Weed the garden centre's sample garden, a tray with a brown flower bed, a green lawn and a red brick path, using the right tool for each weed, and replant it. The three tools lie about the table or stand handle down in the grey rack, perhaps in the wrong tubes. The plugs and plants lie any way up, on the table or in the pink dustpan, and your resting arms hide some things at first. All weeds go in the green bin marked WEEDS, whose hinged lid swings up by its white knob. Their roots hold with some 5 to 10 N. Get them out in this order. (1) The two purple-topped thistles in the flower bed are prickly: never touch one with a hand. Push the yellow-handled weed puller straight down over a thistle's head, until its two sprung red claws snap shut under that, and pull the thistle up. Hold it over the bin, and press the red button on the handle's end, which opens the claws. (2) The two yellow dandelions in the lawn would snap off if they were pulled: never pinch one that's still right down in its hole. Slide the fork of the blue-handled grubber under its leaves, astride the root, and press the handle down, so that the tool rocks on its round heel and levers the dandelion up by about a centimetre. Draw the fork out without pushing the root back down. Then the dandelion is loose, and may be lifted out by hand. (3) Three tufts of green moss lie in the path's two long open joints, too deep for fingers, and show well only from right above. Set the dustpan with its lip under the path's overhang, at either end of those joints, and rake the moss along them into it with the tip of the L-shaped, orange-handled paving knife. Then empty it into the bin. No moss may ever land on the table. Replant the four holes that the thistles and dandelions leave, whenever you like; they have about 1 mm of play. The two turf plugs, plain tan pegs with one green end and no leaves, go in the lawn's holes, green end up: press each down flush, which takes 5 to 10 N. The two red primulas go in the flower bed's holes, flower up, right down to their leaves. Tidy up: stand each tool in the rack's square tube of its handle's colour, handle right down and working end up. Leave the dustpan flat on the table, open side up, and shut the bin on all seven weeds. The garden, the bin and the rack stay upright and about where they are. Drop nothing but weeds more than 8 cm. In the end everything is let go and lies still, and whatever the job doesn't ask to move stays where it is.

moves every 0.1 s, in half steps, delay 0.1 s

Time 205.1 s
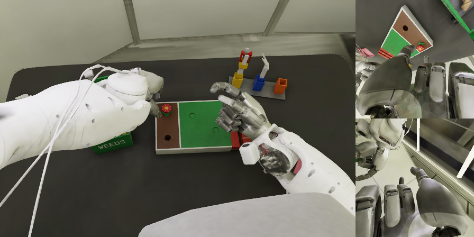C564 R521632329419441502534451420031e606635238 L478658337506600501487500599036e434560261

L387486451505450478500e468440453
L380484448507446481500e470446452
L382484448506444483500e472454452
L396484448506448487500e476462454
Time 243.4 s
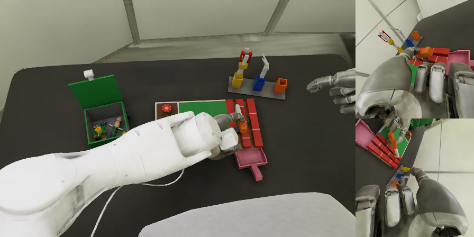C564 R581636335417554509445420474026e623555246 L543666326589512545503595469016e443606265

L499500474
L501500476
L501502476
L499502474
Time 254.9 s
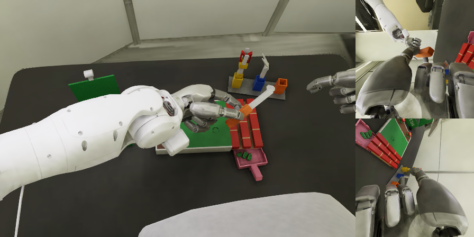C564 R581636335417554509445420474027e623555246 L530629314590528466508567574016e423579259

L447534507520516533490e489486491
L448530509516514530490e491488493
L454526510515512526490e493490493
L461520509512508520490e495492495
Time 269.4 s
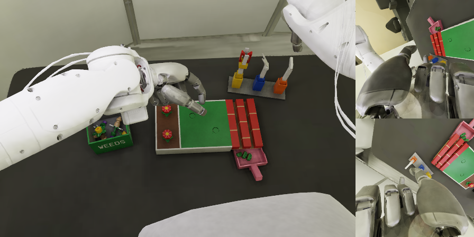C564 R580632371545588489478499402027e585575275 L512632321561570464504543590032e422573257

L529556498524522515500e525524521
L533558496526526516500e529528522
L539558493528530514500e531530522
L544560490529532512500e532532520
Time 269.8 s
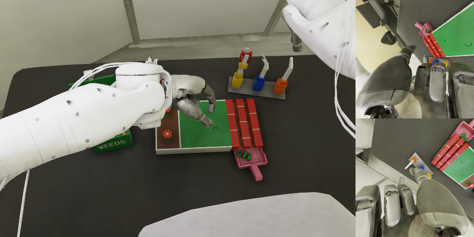C564 R580632371545588489478499402027e585575275 L519644320545584469518525595032e428579262

L546560484529534510500e534536521
L549558478531536510500e534538519
L551556476529536510500e534538515
L554554471527538508500e536538515
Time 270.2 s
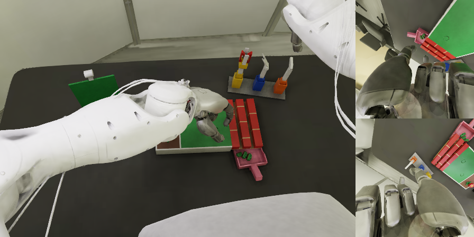C564 R580632371545588489478499402027e585575275 L530657317531593479542506591032e435586266

L553550467528538506500e535536511
L551544464526536505500e533536508
L551540462524536503500e533536506
L549538464522534503500e532534504
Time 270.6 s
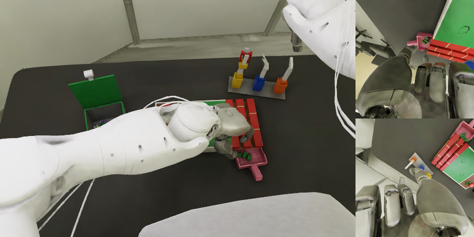C564 R580632371545588489478499402027e585575275 L541667309523597491566492575032e442594268

L543534463520532503500e530532502
L539528465518528500500e524526501
L532522470514524500500e522522501
L525518475512520502500e518518500
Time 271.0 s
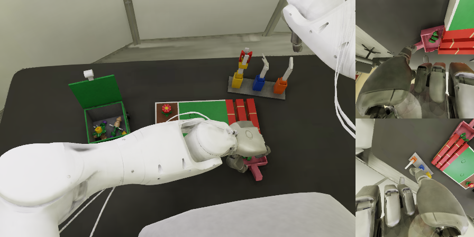C564 R580632371545588489478499402027e585575275 L549673302520598500580484557032e447600268

L520512483510514501500e514514500
L511506489504508501500e508508499
L504502497e502502500
hold
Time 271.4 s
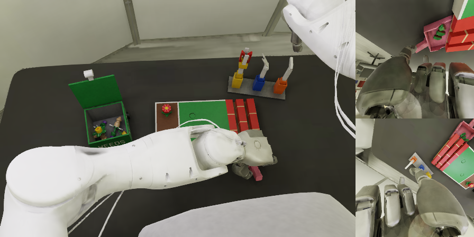C564 R580632371545588489478499402027e585575275 L552675300520598502584482551032e450602268

hold
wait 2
L502510500
L504522501
L504516499
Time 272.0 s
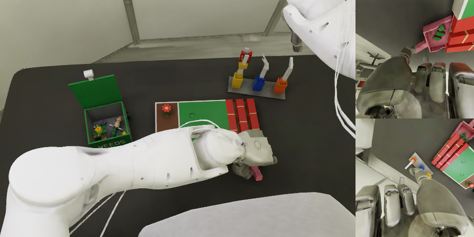C564 R580632371545588489478499402027e585575275 L552677300520598502584482551032e451603268

L504516499
L506524501
L504516499
L504514499500500500505
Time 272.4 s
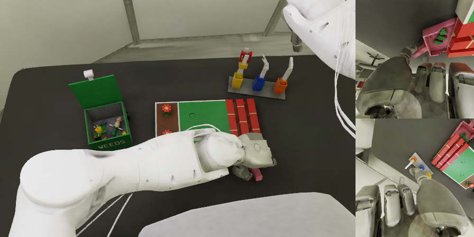C564 R580632371545588489478499402027e585575275 L553681300520598502584482551033e453606268

L504520501500500500505
L502514500500500500464
L502504500500500498463
L500500500500500500483
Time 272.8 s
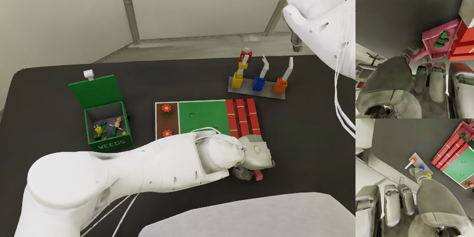C564 R580632371545588489478499402027e585575275 L554683300520598502584482551019e454607268

L500500500500500500483
L500500500500500500483
L502498488
L503498476
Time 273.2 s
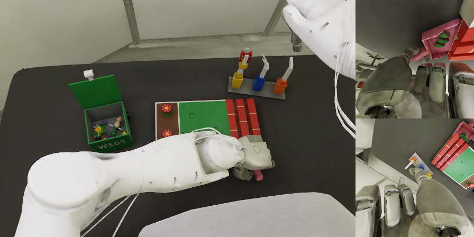C564 R580632371545588489478499402027e585575275 L554683299520598502584482551019e454607267

L502498482
L502492482504500501490
L503484476
L502464482510500501490
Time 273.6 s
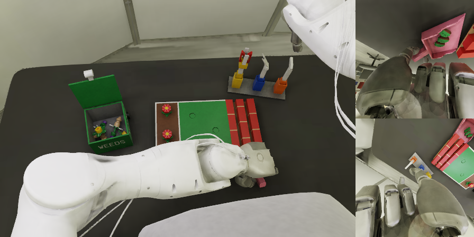C564 R580632371545588489478499402027e585575275 L555682294520598504584481551019e452605268

L501448490516500502490
L501434496510498501490
L498424500
L497436504
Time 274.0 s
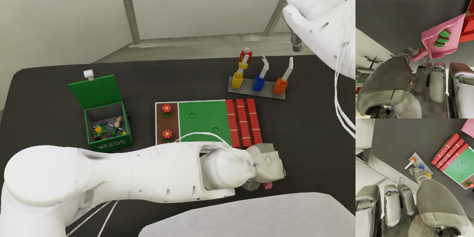C564 R580632371545588489478499402027e585575275 L555668292519598510584479550019e448600268

L499454504
L500478500
L498494502
hold
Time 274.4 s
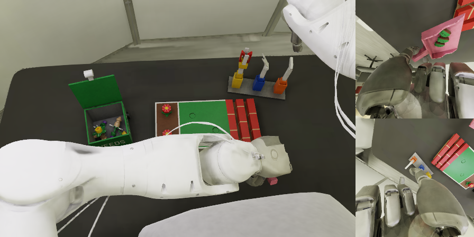C564 R580632371545588489478499402027e585575275 L555662292519598511584478550019e446596269

hold
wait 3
L490498503500498500490
L479494505500496500490
L475492509500494500490
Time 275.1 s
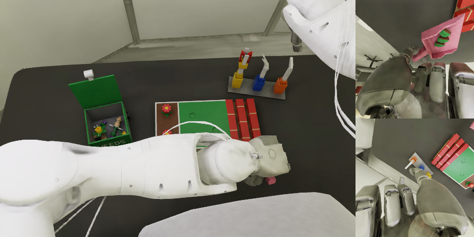C564 R580632371545588489478499402027e585575275 L552661293519598511583478551019e444596268

L475492509500494502490
L475492509502492502490
L483496506
L483496506500496500490
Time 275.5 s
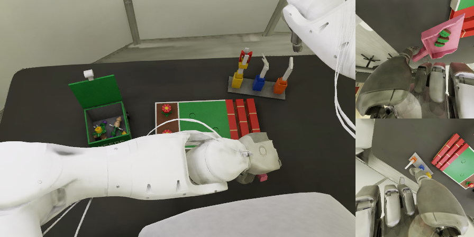C564 R580632371545588489478499402027e585575275 L548660294517598512581479554019e440595267

L479492507500496500490
L474492511500494500490
L472492511500492500490
L475492509500492500490
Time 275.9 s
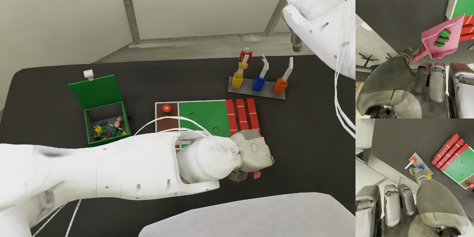C564 R580632371545588489478499402027e585575275 L543658296517598512579479558019e436594266

L475492509500494500490
L475494509500494500490
L479494507
L479494507500494500490
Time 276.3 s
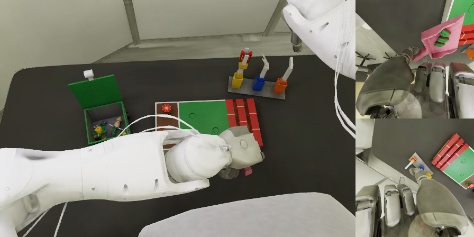C564 R580632371545588489478499402027e585575275 L538657297516598513577479561019e432592264

L475494507500492500490
L473494509500494500490
L473494509500494500490
L475494509500494500490
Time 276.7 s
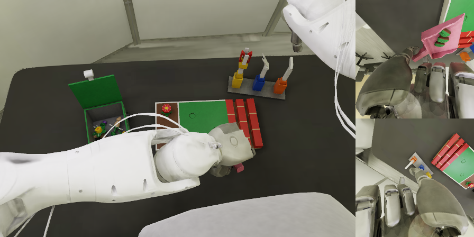C564 R580632371545588489478499402027e585575275 L532656299515598513574480564019e427591262

L474494511500494500490
L473494509500492500490
L477496505500494500490
L479496507502494500490
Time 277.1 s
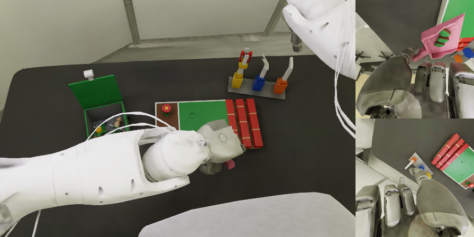C564 R580632371545588489478499402027e585575275 L527655300515598514571480568019e423590259

L475496509502494500490
L472498511500494500490
L475498509500494500490
L475496507500494500490
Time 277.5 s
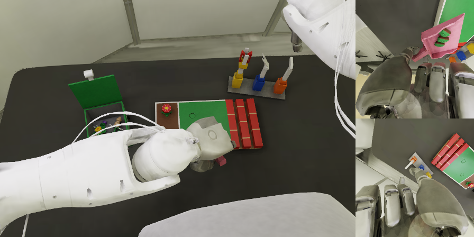C564 R580632371545588489478499402027e585575275 L521654302514598515568480571018e420590256

L473496509500492500490
L473496509500492500490
L477498507
L477500507500494500490
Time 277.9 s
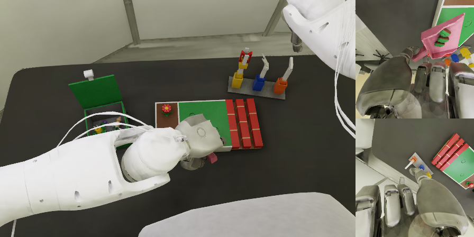C564 R580632371545588489478499402027e585575275 L516653303513598515564480574018e416589254

L477498509500494500490
L475498509500494500490
L473500509500494500490
L473500509500494500490
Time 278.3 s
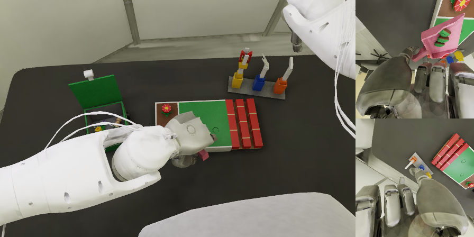C564 R580632371545588489478499402027e585575275 L510653305512598516561480577018e414588251

L475500509500494500490
L475498509500492500490
L477498505500494500490
L477502507500494500490
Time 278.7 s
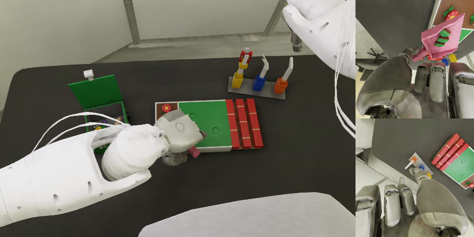C564 R580632371545588489478499402027e585575275 L505653307511598516557480580018e411588248

L475502509500494500490
L473502509502494500490
L473504507500494500490
L475502507500494500490
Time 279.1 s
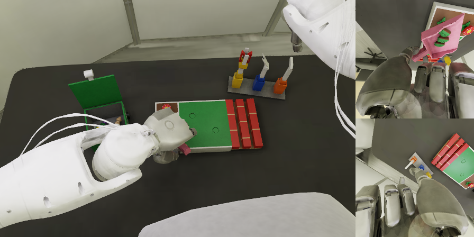C564 R580632371545588489478499402027e585575275 L499654308510598517554480582018e409587245

L475502509500494500490
L473504509500494500490
L477504507500494500490
L479504507500494500490
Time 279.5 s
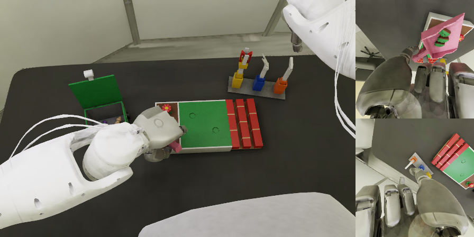C564 R580632371545588489478499402027e585575275 L493654310510598517550480585018e406587242

L475504507500494500490
L473504509500494500490
L475504509500494500490
L475506507500494500490
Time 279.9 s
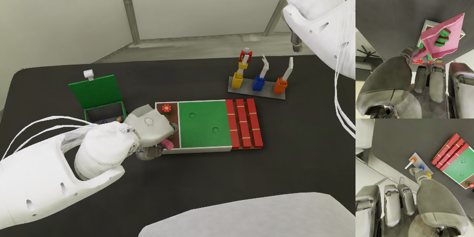C564 R580632371545588489478499402027e585575275 L488655311509598517546480587018e405587240

L473506507500494500490
L473504509500494500490
L477504507502494500490
L477504507502494500490
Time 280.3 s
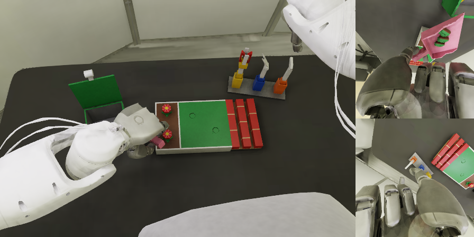C564 R580632371545588489478499402027e585575275 L483656313508598518542480589018e403587238

L477504507500494500490
L477504507500494500490
L479506505500494500490
L481504506
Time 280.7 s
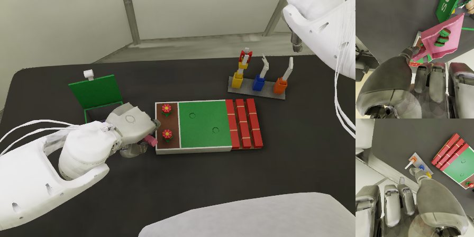C564 R580632371545588489478499402027e585575275 L478657314507598519538480590018e402587236

L481504506500496500490
L483504506
L485502504500496500490
L488502502
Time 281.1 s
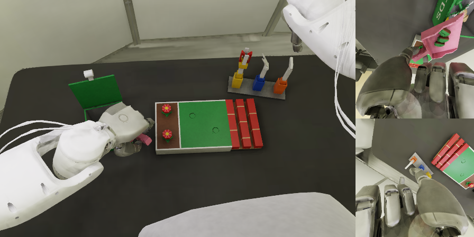C564 R580632371545588489478499402027e585575275 L474657315506598519536480591018e402587235

L489502505500496500490
L489502505
L490502503
L492502501500498500490
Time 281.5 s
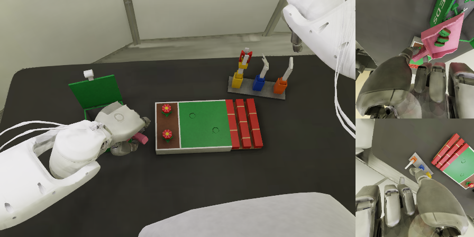C564 R580632371545588489478499402027e585575275 L472658316506598518534481592018e401587234

L492502503
L492502503
L494502503500498500490
L494502503
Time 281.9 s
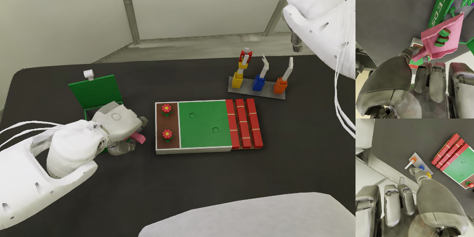C564 R580632371545588489478499402027e585575275 L471658316506598518533481592018e401587233

L492502503500496500490
L492502501
L492502501
L492502503
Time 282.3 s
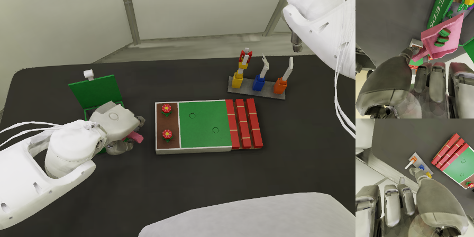C564 R580632371545588489478499402027e585575275 L469658317506598518532481593018e401587233

L492502503500498500490
L494502501
hold
hold
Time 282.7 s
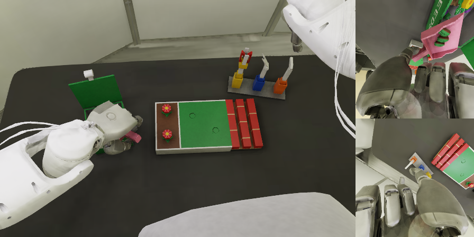C564 R580632371545588489478499402027e585575275 L468658317505598518531481593018e400587232

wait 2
L499494506497496494490
L497488510492492485490
L494486511489490478490
L494486513487488476490
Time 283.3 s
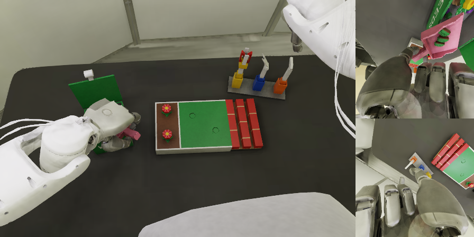C564 R580632371545588489478499402027e585575275 L467657319515598513524483596018e400587232

L494484513487488476490
L494484513489490476490
L494484513489490478490
L494484513487490478490
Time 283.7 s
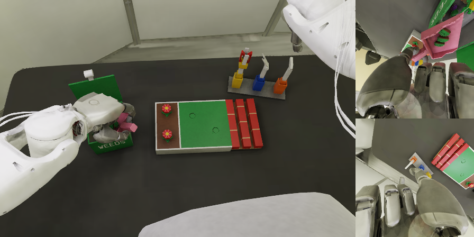C564 R580632371545588489478499402027e585575275 L465653322531595506513489599018e400587232

L494484513487490476490
L496486514487488476490
L494486511487488476490
L494486511489490476490
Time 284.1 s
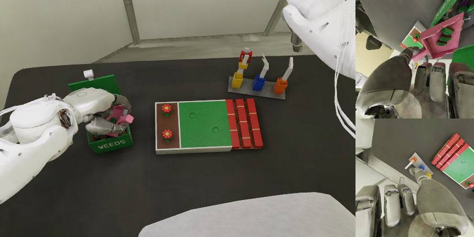C564 R580632371545588489478499402027e585575275 L464650325548588501503498600018e400588232

L491488511491490475490
L489490511491488475490
L487492510493488475490
L485492508495488473490
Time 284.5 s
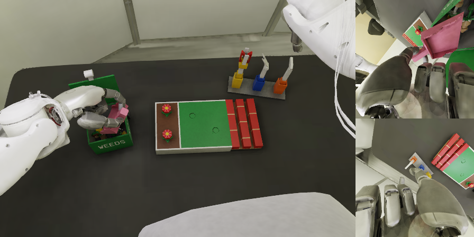C564 R580632371545588489478499402027e585575275 L461648327566575501493505600018e400589231

L483492508495488475490
L483494508495488475490
L483494508495488473490
L483494508495488473490
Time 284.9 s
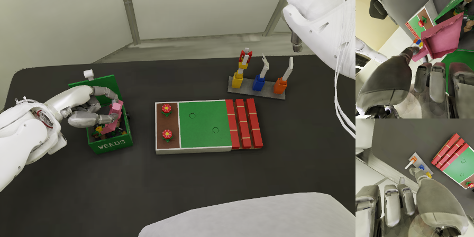C564 R580632371545588489478499402027e585575275 L457647329579561505485511598018e400591230

L483492508497488473490
L483492508497488475490
L483494508495488475490
L485494508495488475490
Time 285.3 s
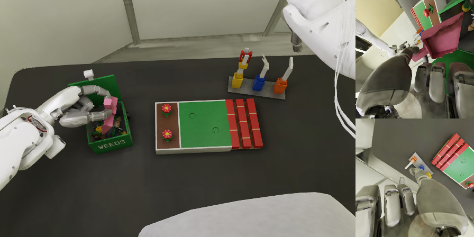C564 R580632371545588489478499402027e585575275 L454645330588547511479516597018e400593230

L489496507497492479490
L491496505498494486490
L496498501499496492490
hold
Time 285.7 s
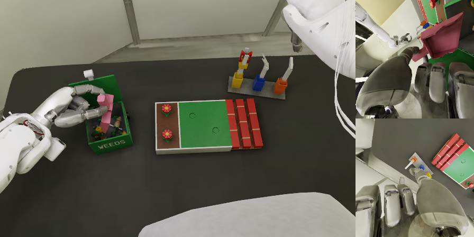C564 R580632371545588489478499402027e585575275 L452645331592537515476520595018e400594229

hold
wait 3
L502472500
L502446500
L498446500
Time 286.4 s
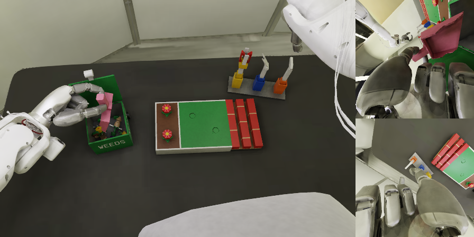C564 R580632371545588489478499402028e585575275 L452639331592536515476520595018e399593228

L498456500
L500476500
L500494500
hold
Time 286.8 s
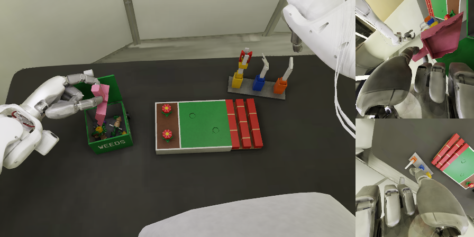C564 R580632371545588489478499402028e585575275 L452633331592536515476520595018e398590226

hold
L497504496501504508490e498494500
L482516482500512528490e497478496
L460528467498518548490e492464485
L435536457496518560490e489460476
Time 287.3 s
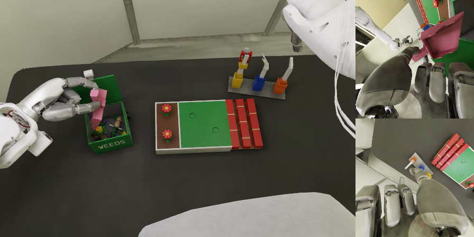C564 R580632371545588489478499402028e585575275 L447637327584554507481516597018e397587224

L417538455496516560490e489462472
L418532461495512550490e493470475
L445518477496506532490e496484483
L479508491498502512490e499496492
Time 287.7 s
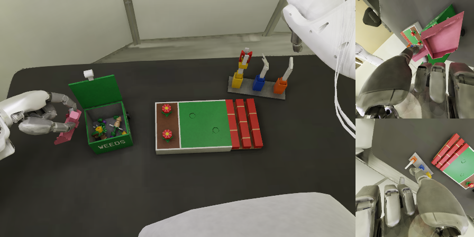C564 R580632371545588489478499402028e585575275 L432644319559581499484513598018e396581220

hold
hold
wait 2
L498510500501500504490e500500500
L490538499508504515490e501500506
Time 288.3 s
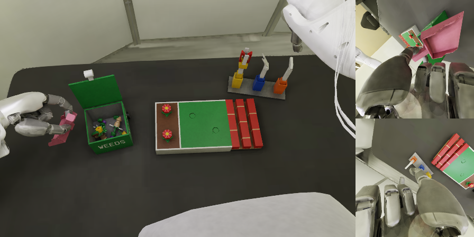C564 R580632371545588489478499402028e585575275 L431646319555583500484511598018e396580221

L478570495512510530490e504500515
L475588489517518539490e506498519
L474594480521528543490e507498523
L478590469523536543490e507496523
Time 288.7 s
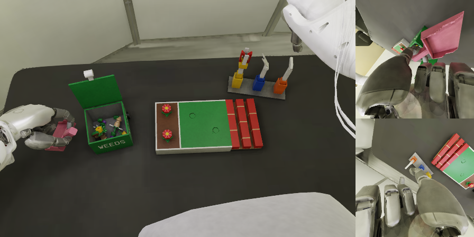C564 R580632371545588489478499402028e585575275 L426663317533594504497497600018e397580223

L483580461521542537490e507496523
L487566458516542528490e507496521
L493548463511534522490e506498515
L497528475506522513490e503498508
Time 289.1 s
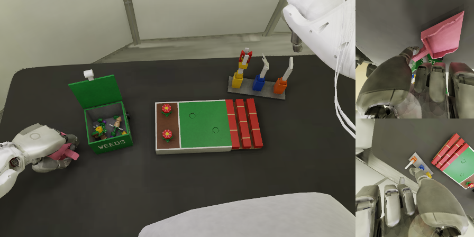C564 R580632371545588489478499402028e585575275 L423677308512599511528486595018e398579227

L501508492501508504490e501500504
hold
hold
hold
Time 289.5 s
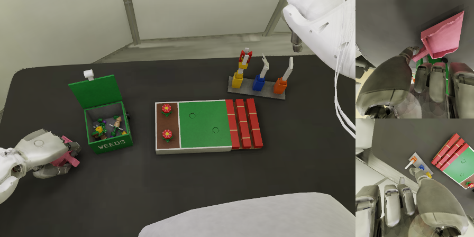C564 R580632371545588489478499402028e585575275 L423678307511599511532486594018e399580228

hold
L500512500
L502524500502502502490
L502528500
L502520500
L502512500
